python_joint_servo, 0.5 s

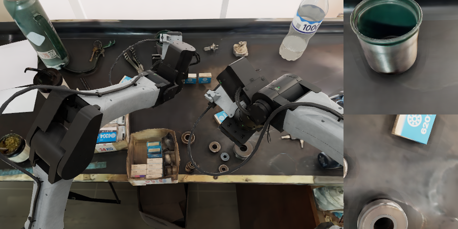R joints 35 88 72 -58 11 -14, 290 -148 142, 34 -1 -94, 69 -67 25, 64. L joints -37 128 93 0 -35 -19, 534 32 115, 88 6 -47, 4 -100 -4, 60. Camera -3 0 708, 49 3 -87, 2 -100 -3
right.servo_j([0.607, 1.530, 1.253, -1.005, 0.199, -0.251])
right.gripper.move(0.064)
left.servo_j([-0.639, 2.232, 1.628, 0.005, -0.607, -0.326])
left.gripper.move(0.060)

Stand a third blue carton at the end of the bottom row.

right.servo_j([0.607, 1.740, 1.389, -1.024, 0.260, -0.651])
left.servo_j([-0.481, 2.113, 1.609, -0.261, -0.345, -0.121])
